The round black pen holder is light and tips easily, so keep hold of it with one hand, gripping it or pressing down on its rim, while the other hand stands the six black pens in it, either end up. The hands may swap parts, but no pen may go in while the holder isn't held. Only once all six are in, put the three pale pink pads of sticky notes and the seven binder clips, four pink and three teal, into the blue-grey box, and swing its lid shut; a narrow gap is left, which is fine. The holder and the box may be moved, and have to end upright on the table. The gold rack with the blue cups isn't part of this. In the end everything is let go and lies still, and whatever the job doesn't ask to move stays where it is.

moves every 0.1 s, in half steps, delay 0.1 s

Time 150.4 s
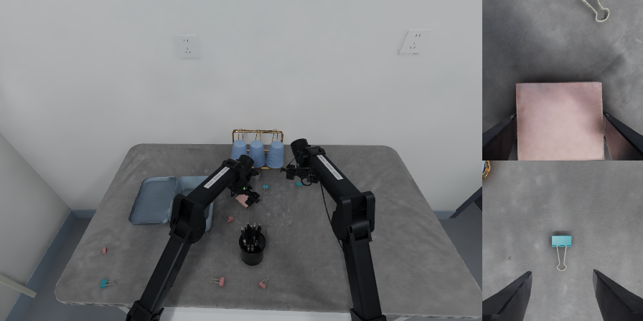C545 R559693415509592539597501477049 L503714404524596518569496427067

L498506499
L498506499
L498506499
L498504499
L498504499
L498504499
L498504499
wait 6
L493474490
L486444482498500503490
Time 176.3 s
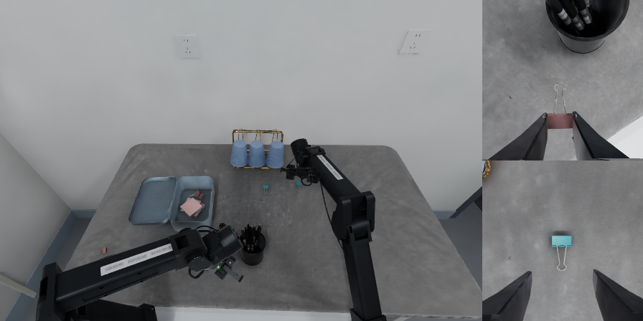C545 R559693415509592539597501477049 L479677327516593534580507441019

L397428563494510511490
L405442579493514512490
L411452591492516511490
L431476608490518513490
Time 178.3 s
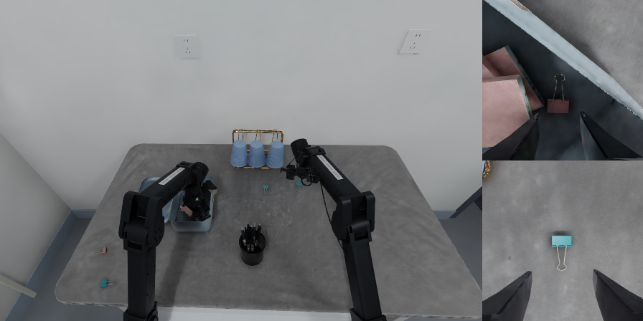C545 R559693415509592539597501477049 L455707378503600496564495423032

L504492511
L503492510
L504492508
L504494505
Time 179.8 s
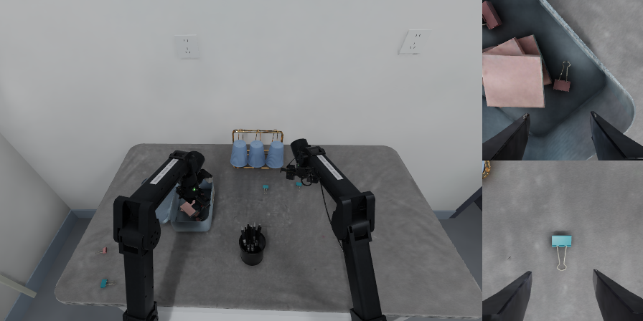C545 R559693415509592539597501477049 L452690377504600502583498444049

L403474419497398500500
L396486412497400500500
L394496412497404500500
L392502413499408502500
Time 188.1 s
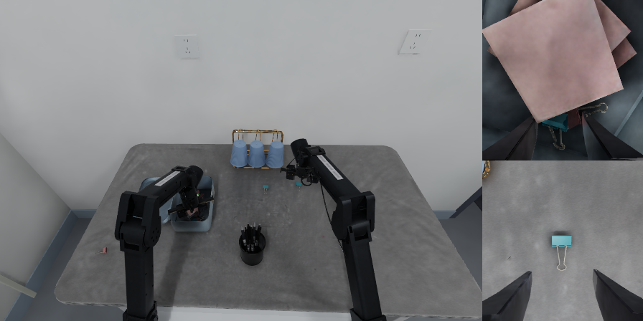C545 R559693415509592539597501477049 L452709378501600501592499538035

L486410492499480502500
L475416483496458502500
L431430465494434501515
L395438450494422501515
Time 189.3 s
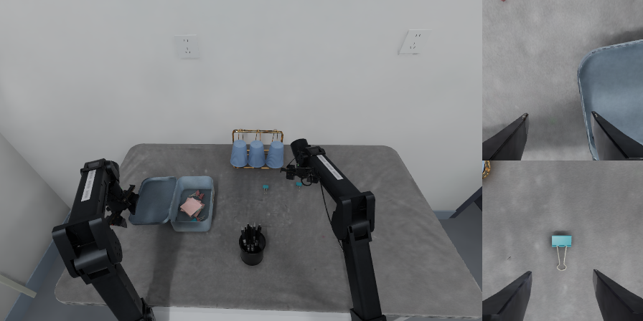C545 R559693415509592539597501477049 L397684357499600500506501600050

L393532452500440500500
L407540457500444500500
L431542468500450500500
L445542476500456500500
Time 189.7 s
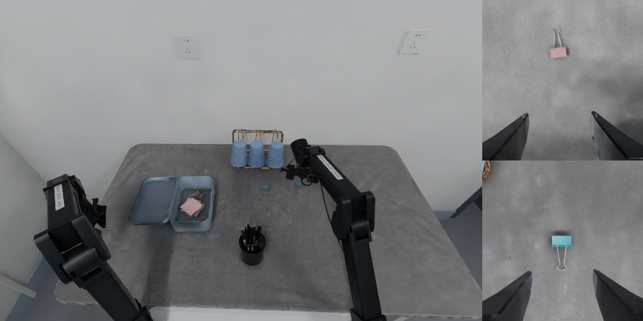C545 R559693415509592539597501477049 L378691349498600500469500595050

L472526487500474500500
L490512493500490500500
L502502497
L504502495
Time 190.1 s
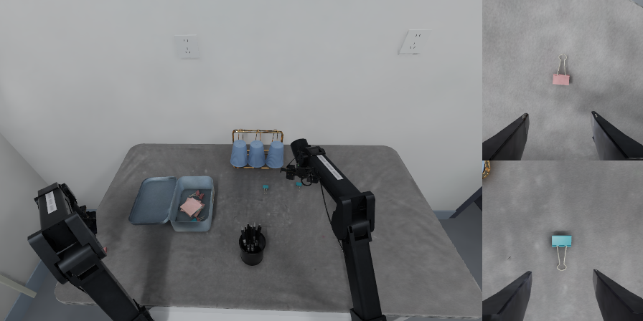C545 R559693415509592539597501477049 L374694348498600500458499591050

L504502495
L504502495
hold
hold
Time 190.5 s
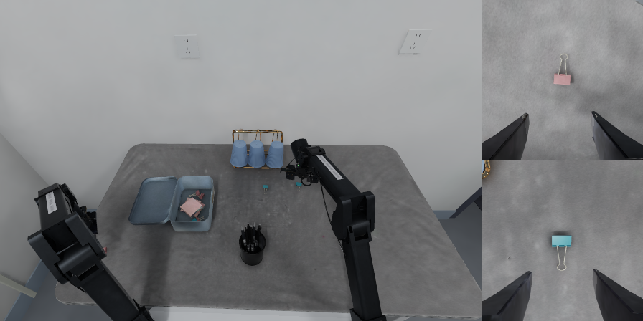C545 R559693415509592539597501477049 L374694348498600500458499591050

hold
hold
L496536502499502502500
L495572504499506502500
L491588506499508502500
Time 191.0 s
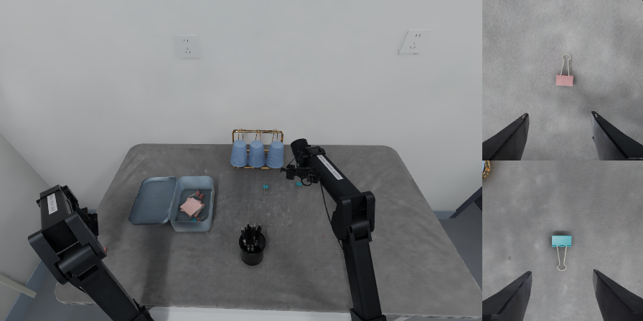C545 R559693415509592539597501477049 L375700347499600499459500591050

L490584507500510503500
L490566507500508503500
L492552504
L493528502500502503460
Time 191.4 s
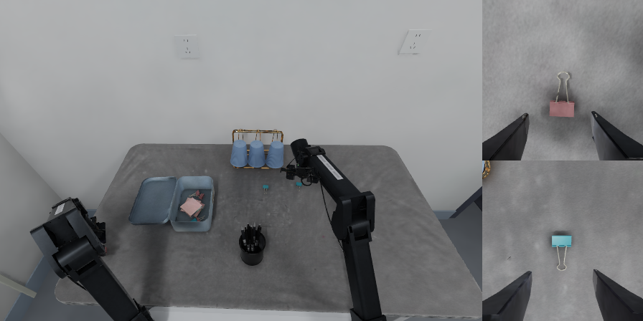C545 R559693415509592539597501477049 L374714348499600499462500593050

L494512501500502503460
L494502501499502502464
L498502499497502500482
L498502499497502500482
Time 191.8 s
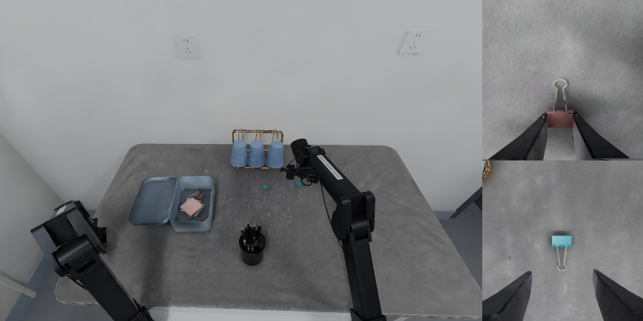C545 R559693415509592539597501477049 L373715348498600500462499593020

L497502498499502502482
hold
hold
hold
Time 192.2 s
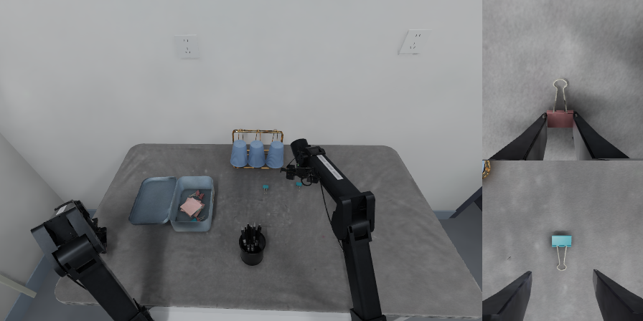C545 R559693415509592539597501477049 L373715348498600500463500593020

hold
L501474498500502500490
L503444500502506501490
L526414519507518500490
L549400537514530501490
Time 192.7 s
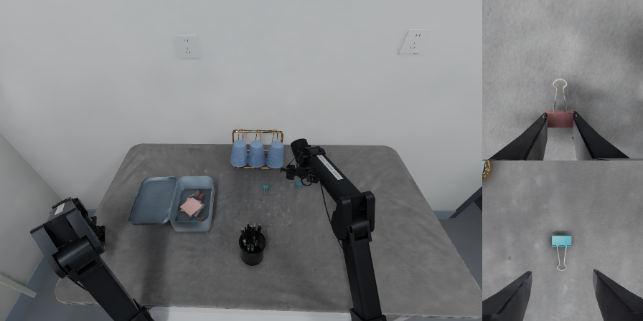C545 R559693415509592539597501477049 L374707348496600500467498594019

L582408554514532498490
L599420565514530498490
L607436571512526497490
L610444573512522497490
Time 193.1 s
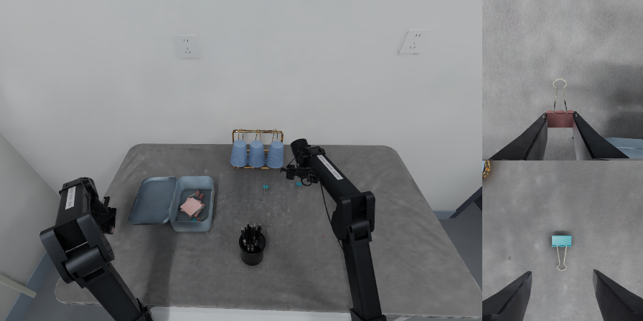C545 R559693415509592539597501477049 L390692360496600508489491599019

L613454576511520498490
L613460576511518498490
L612472577511516498490
L610484576508514499490
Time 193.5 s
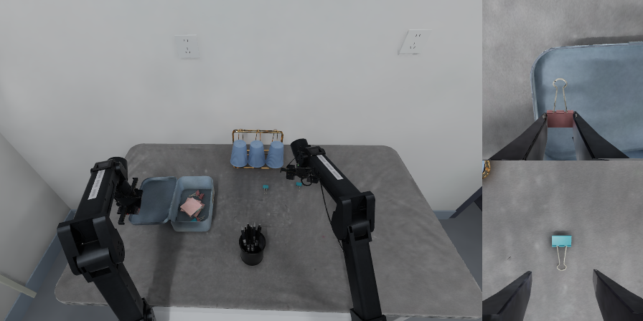C545 R559693415509592539597501477049 L411685375497599515504485599019

L612492577508516499490
L609498578510516500490
L609506578510516500490
L608514579511518498490
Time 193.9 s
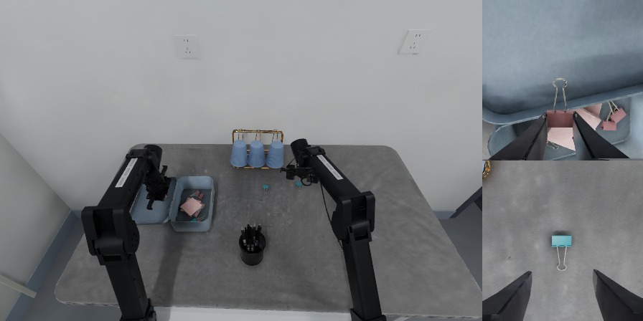C545 R559693415509592539597501477049 L432686389498598519516481597019

L605526580513520500490
L602534577513522500490
L585540567514524501490
L568546556516524499490
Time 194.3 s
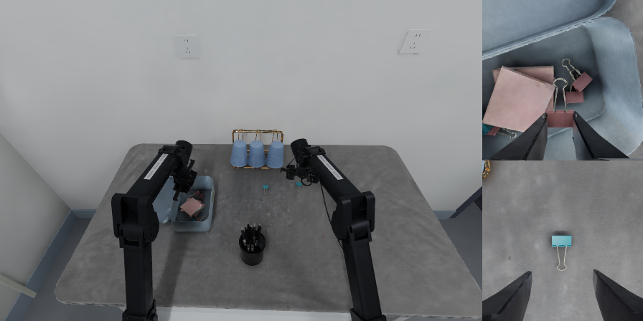C545 R559693415509592539597501477049 L451694402500597525531476592019

L537552541513518500490
L518562526508512499490
L508558513504506498490
L508548513
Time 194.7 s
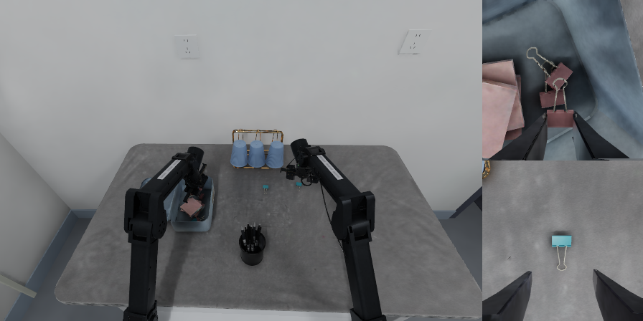C545 R559693415509592539597501477049 L455706407502596529538472588019

L506522512502502497514
L507506508502502497514
L505498504502500497511
L505496504
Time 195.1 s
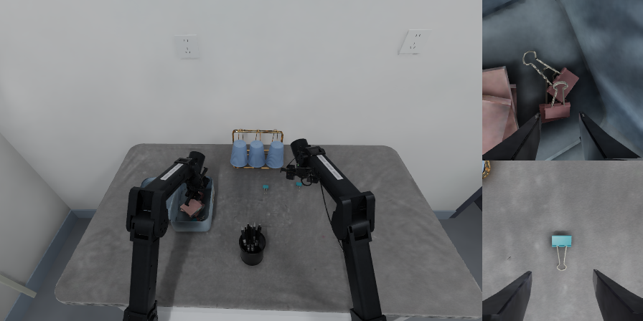C545 R559693415509592539597501477049 L456709408502595530539472588032

L505496504
L505494504
L505494504
L503496502
L503496502
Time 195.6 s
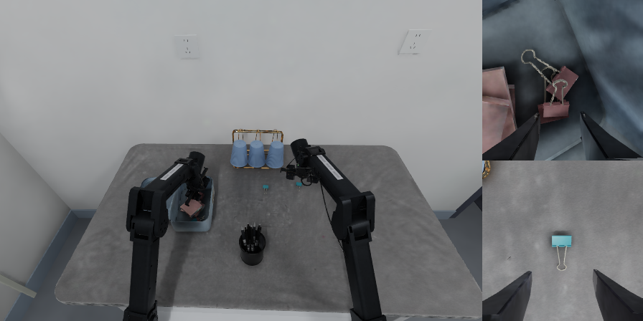C545 R559693415509592539597501477049 L456709408502595530539471588032

L502496501
hold
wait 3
R505530514499502502500
R508560526499504502500
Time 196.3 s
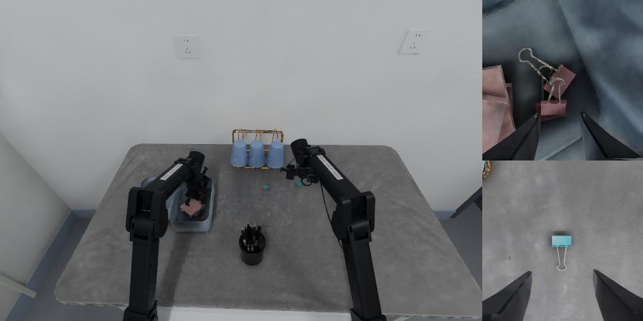C545 R559694416509592539597501477049 L456709408503595531539471587032

R509576532499506502500
R509570532
R504548528
R505536524
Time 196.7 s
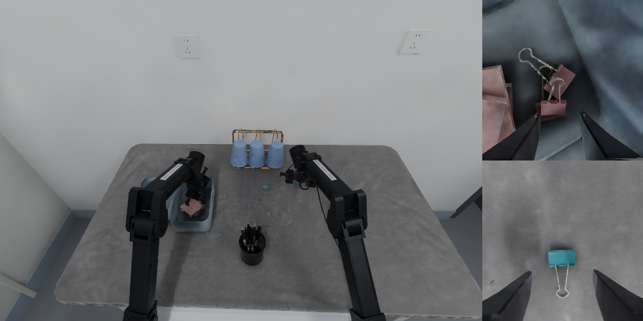C545 R561708421509592537597500475049 L456709408503595531539471587032

R503520512502502501460
R501508506502500501460
R500500503502500501465
R500500503502500501478
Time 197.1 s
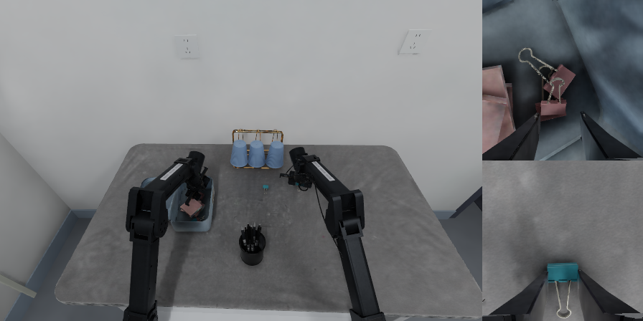C545 R561710422509592538597501474023 L456709408503595531538471587032

R500502500500500500478
R500502500500500500478
R498472499502496501490 L501468496
R498444499504490501490 L499434492
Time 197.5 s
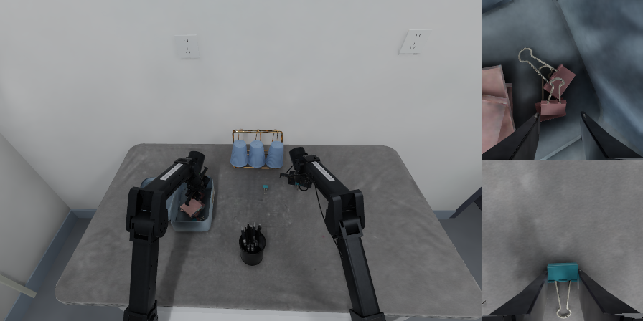C545 R561710422509592538597501474023 L456708408503595530538471588032

R466420489512470504490 L487416480504506501522
R433410482521450506490 L475420466509512502522
R392422473524444505490 L449430441513514502512
R370438467524448505490 L431436425517516500500
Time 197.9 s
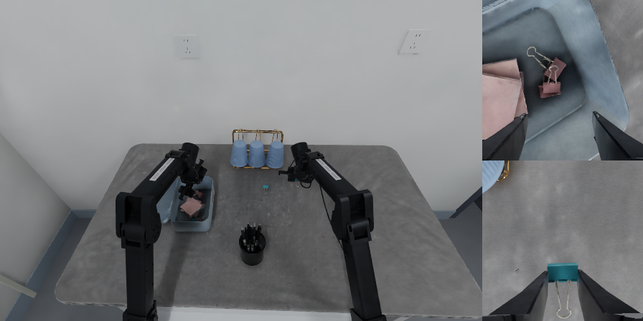C545 R552696418496588547600506498023 L451691401505593535542466584053

R361450462521456506490 L420440424524514498500
R363454462518460506490 L418444426527514498500
R365456463518466506490 L417458424530514497500
R366460461518468506490 L415466423531516496500
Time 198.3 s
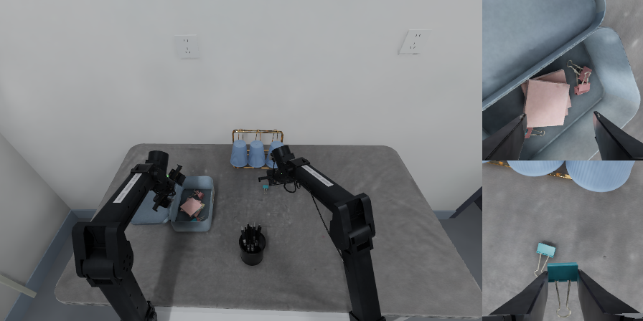C545 R526688410480582553597508525023 L434680385509587549545452575053

R365464460516470505490 L412482424535516497500
R365464463516470505490 L412492424538516496500
R367466464516472505490 L415514430542516497500
R365474466516474505490 L419528438546518499500
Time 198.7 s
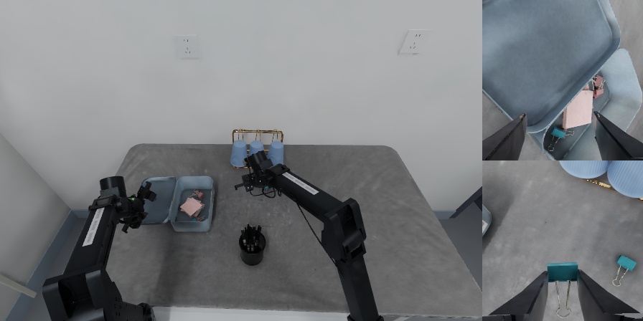C545 R500682401466576555589508545023 L416680369515573566545435562053

R365482466516474505490 L435540453542518504500
R363484466516472505490 L449542469541516509500
R362490471518470506490 L463540482536514509500
R362498471519468504490 L468538489530512510500
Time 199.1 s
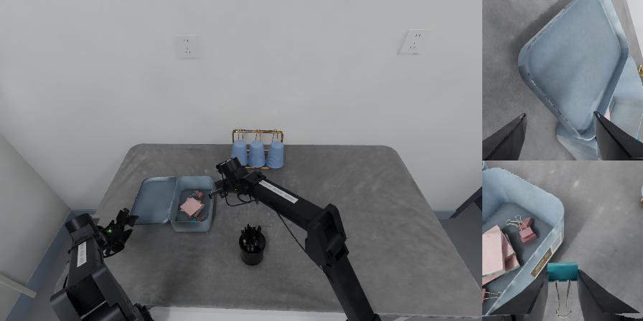C545 R473680394453570554579506561023 L404690360519558579547424544053

R371514478521468506490 L483516500521510508500
R379526481520466507490 L495498504512508507500
R408542496518468509490 L502490507508506503500
R432554504517470508490 L503494502505504504500
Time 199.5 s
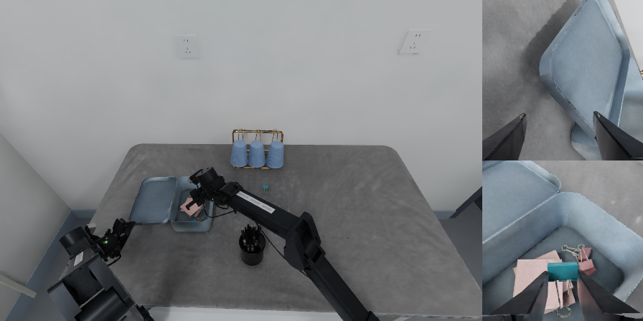C545 R452686390440562550565501576023 L402693360520552583550422537053

R458548513512480507490 L502494504503504502500
R472542514508490503490 L502496504
R486516509505498504514 L503496502
R492502504503498502514 L502496501
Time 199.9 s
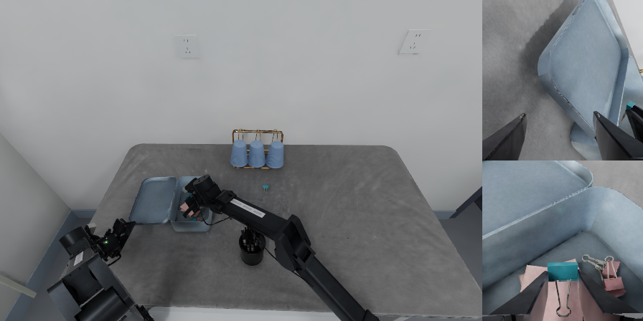C545 R447695392435559548558499581024 L402693360521552583551422536053

R493494502503498502511
R496494502
hold
hold
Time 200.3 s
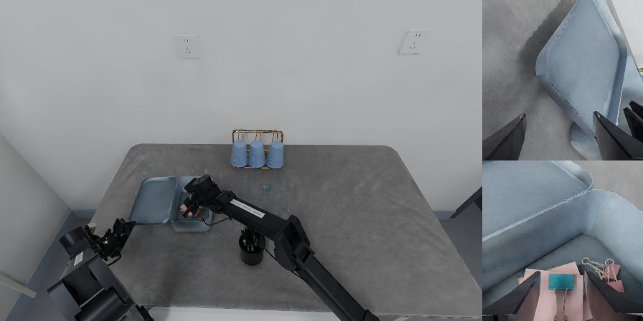C545 R446694392434558548558498581035 L402693360521552583551422536053

hold
hold
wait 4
R509476494496508499500
R518452489491514498500
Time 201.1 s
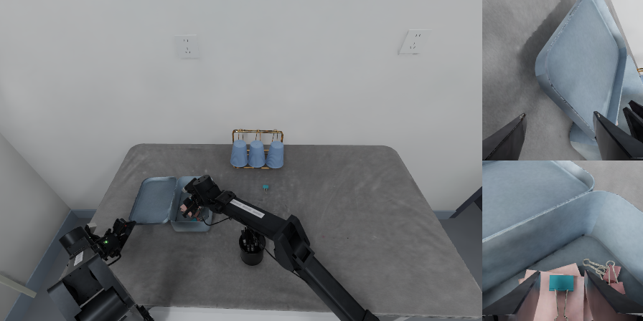C545 R446695392434558548558498582035 L402692360521551583551422536053

R550446500482534494514
R574444511473552492514
R612474527470562490508
R639504535468562489500
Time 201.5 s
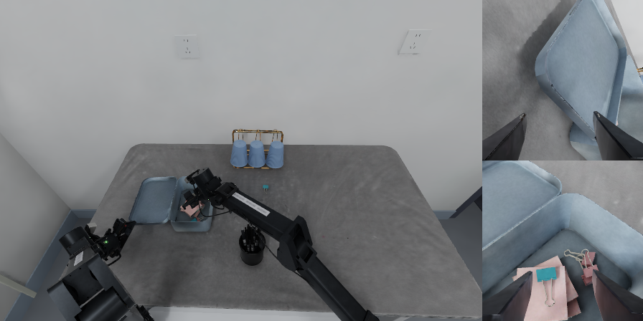C545 R457684394450567555577505564048 L402692360521551583551422536053

R649520542473558489500
R647514544479554492500
R640510541483550492500
R636514535485548494500
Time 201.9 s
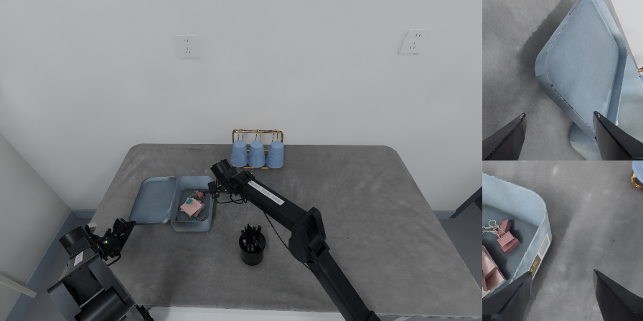C545 R484689403474578557594507534049 L402692360521551583551422536053

R637518531488548493500
R637518528488546493500
R623514523490542493500
R611512516493540492500
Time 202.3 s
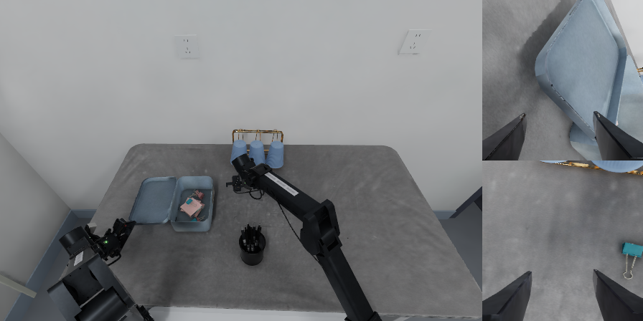C545 R509694409493584554600505506049 L402692360521551583551422536053

R590506508495534494500
R574502501495530494500
R547496498498520496500
R522492497500510497500
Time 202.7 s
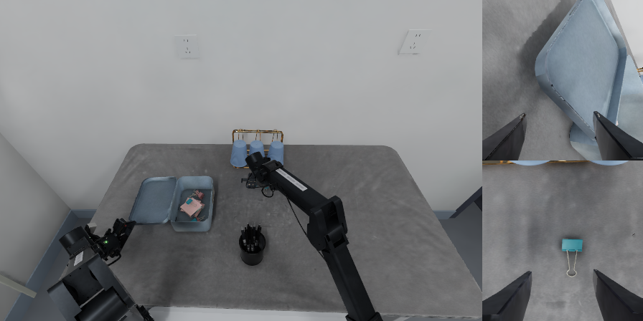C545 R522697411505586551599501488049 L402692360521551583551422536053

R506490495
R504488495
R505490496
R505488496
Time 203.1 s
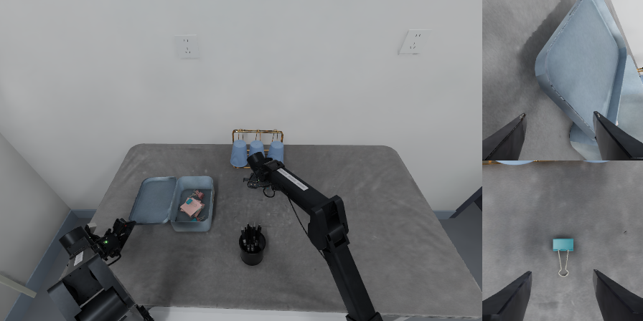C545 R522696411505586551599502487049 L402692360521551583551422536053

R504492498
R501496498
hold
hold
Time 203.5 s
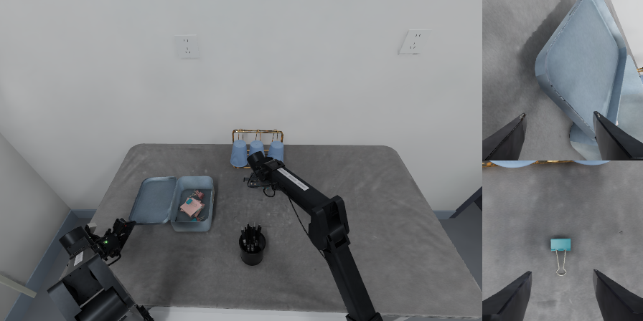C545 R523695410506586551599501486049 L402692360521551583551422536053

hold
hold
R502526517
R503554532
R505570539500502500500
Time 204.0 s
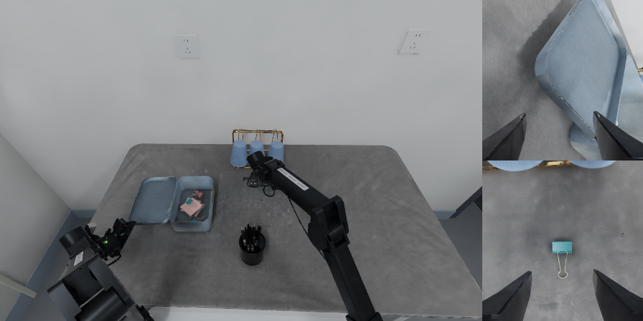C545 R523698413506585552599502486049 L402692360521551583551422536053

R507572533
R502552527
R500540523
R499526514500498500460
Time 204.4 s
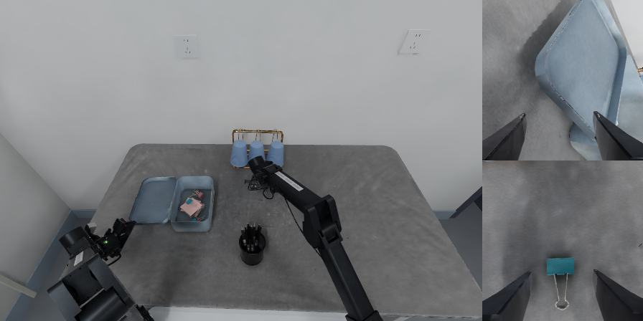C545 R524709418508585552599501484049 L402692360521551583551422535053

R498514506500498500460
R499508502500498500464
R499508502500498500484
R499506502
